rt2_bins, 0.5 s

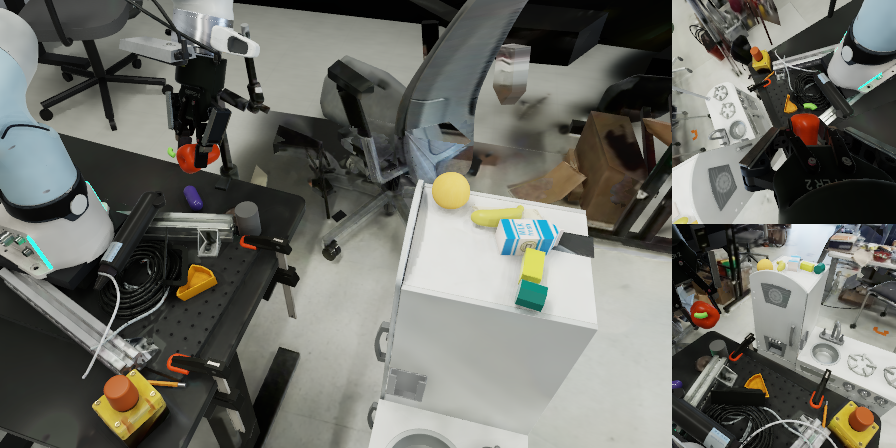R 220 114 219, -2 -50 -87, -91 37 -19, 47. Camera 665 -429 744, -24 66 -72, 94 34 0

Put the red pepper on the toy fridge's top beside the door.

0 177 126 130 134 132 97 234
